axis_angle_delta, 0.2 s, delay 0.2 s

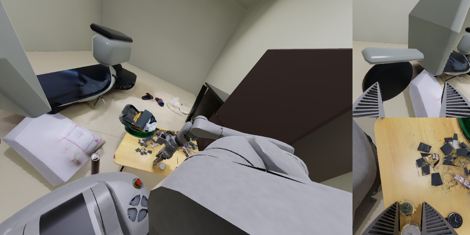R 204 -404 54, 19 11 -98, 52 -85 0, 42. L 347 259 234, 94 -3 -34, 9 -94 32, 119. Base. Head -52 45. Camera 38 -29 653, 39 -77 -51, -66 -62 43

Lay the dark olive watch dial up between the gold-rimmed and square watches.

right position: 3.7 -5.0 4.6; rotation: 0.12 -0.42 -0.90 14.2; gripper: 4.2
left gripper: 11.9
base: 0.0 0.0 0.0
